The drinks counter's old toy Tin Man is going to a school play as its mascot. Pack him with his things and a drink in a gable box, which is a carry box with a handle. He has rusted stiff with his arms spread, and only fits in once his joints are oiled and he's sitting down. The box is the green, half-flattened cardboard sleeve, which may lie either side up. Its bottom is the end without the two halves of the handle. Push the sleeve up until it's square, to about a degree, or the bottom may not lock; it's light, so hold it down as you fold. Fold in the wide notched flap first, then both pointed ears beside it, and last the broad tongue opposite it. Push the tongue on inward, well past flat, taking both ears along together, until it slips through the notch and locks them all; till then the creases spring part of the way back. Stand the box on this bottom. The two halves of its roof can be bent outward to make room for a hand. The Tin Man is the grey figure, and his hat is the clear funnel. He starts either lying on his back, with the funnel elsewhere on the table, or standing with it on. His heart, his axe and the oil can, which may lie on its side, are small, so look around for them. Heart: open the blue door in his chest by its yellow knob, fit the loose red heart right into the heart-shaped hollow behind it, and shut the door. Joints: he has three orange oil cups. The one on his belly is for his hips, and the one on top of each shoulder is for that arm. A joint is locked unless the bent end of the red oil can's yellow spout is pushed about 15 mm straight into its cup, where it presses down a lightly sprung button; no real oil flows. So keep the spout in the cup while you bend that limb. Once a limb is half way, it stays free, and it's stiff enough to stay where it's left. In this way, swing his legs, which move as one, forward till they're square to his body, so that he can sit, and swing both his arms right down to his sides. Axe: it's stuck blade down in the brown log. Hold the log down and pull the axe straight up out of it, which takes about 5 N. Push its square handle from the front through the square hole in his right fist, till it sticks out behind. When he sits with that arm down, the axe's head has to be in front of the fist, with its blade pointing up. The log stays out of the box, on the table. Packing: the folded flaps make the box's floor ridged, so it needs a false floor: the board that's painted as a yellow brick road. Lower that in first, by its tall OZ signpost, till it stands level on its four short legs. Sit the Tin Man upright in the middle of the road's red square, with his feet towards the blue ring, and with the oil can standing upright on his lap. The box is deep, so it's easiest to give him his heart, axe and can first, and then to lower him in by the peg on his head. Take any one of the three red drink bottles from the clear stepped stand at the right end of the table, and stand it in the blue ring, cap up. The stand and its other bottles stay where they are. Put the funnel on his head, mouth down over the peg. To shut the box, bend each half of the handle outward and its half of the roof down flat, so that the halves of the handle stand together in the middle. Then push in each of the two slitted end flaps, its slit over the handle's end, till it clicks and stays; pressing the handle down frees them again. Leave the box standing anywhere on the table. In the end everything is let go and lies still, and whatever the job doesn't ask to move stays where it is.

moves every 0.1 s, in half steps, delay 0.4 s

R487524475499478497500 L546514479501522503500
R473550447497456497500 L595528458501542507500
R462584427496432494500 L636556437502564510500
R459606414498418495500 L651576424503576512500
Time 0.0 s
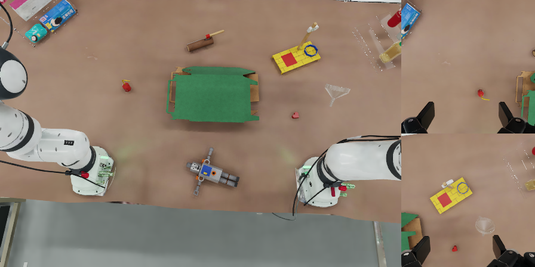C575 R649651407501600508599501486091e637610285 L389654428503600501600497499091e376612312

R459620408499410493492 L647590418505582513500
R463628405501406494492 L637598416507584514500
R465630406501404494489 L630600417507584514491
R468630408500404496495 L629598419507584514491
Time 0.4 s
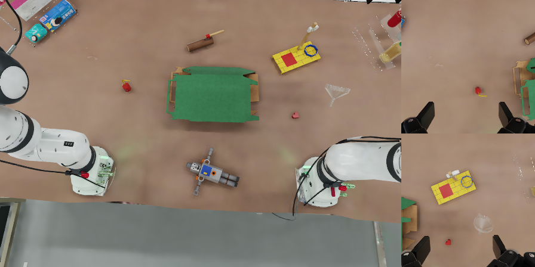C575 R645661400500600504599499513091e637610280 L408660423501600500597499474091e378612309

R470628408500404496491 L629596419507584514488
R471628411501402498495 L630592422509586515495
R470626413501402498490 L627580409510586513491
R470626415500402500494 L625566398508586512495
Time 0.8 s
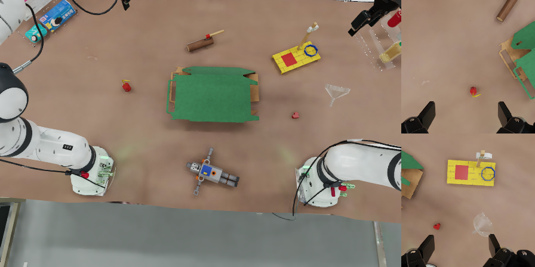C575 R638680388501600500582499557077e637610268 L432675411496600501577504436081e381611303

R467624416502404501490 L616544378508586512491
R466624418501404503495 L609524366508586512495
R466624418501404503491 L598508355509586510490
R465622419500402504494 L594498351510586511495
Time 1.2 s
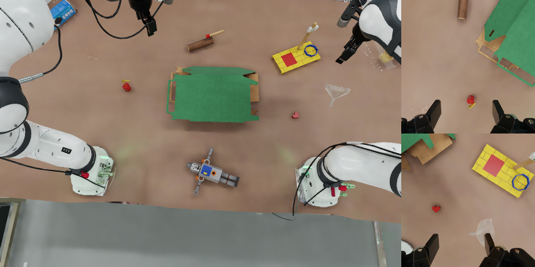C575 R633700376502600497545502589065e640611260 L455689397492599506542509410071e384611300

R465622421500402504490 L590494349510586511491
R464622423499402506495 L589494351510586511495
R465622426499404508500 L587502350509586510489
R464624428499404508500 L586510352509584510494
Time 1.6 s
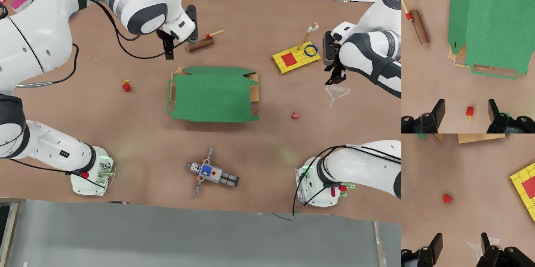C575 R628720363503600494499506600054e644613256 L474692375491599511500511401060e386610295

R469632436499410508500 L572534350509584510490
R471640446497418507500 L559554349509586510495
R480602465498444505500 L539582351508586512491
R489562484498468504500 L522600355508586512495
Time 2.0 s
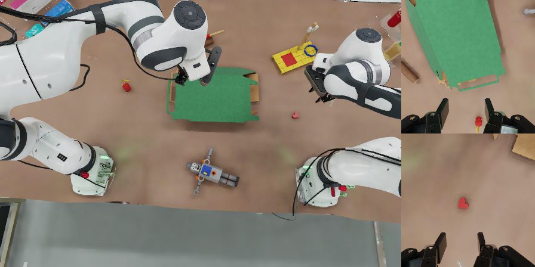C575 R623739352504600493452508587050e648613257 L490692349492598517457512410050e386610289

R497526503501484503500 L512612359509586510492
R498506510504492502500 L507616359507586510500
R498498510504494502500 L504618360507586510500
R498498510 L505618358507586510500
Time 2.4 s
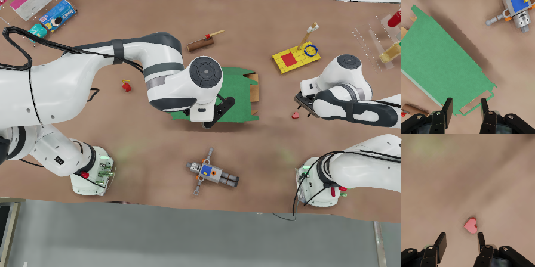C575 R619756343504600492426508567050e649612263 L498702324495597522423511437040e386610286

R498498510 L508618357507586510500
R498498510 L511618354506588511500
R498498510 L515620351504588511500
R498498510 L517622346501586512500
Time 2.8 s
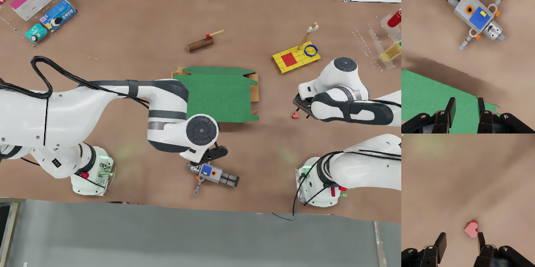C575 R619757343504600492425508565050e648611266 L499719301501597526403507475036e388611284

R497498507 L515590391499560508500
R498498504 L513556436497536507500
L515524476497516503500
L518504495498508499500
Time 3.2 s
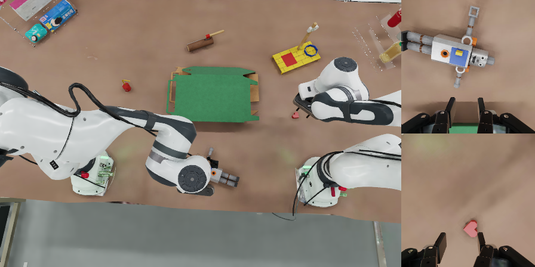C575 R619757344504600493424508565050e648611266 L500736279508595529402502519036e394612287

L516496498
L513496501
L510496502
L510498502
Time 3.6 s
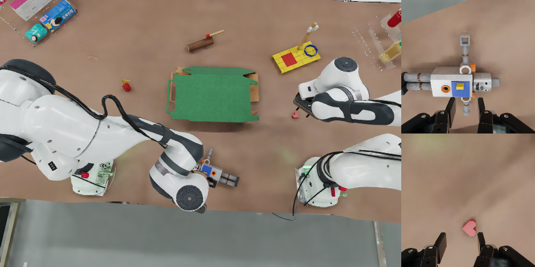C575 R619757344503600493424507564050e648611266 L500743271508596526405499532036e402614292

L508498501
L507498503
L505500502
L514516508
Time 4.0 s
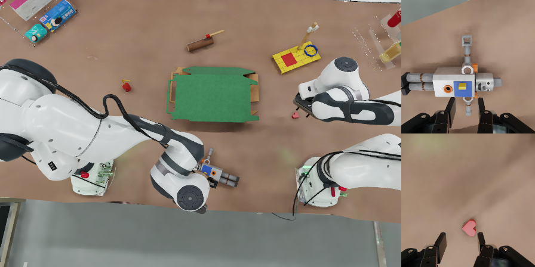C575 R619757344503600493424507564050e648611266 L501743271509596526406500533036e402614292

L522534514
L526552516
L527564512
L522554501
L516550494
L513542490
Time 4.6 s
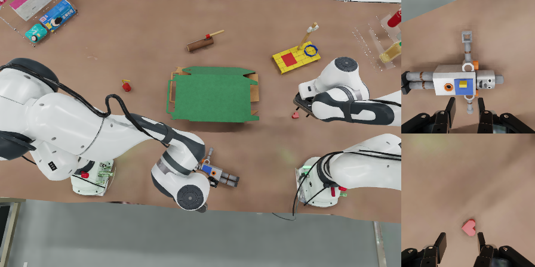C575 R619756345503600493424507564050e648611266 L503745273510596527406500535036e405616294

L512536492
L510530493
L510520493
L509518495
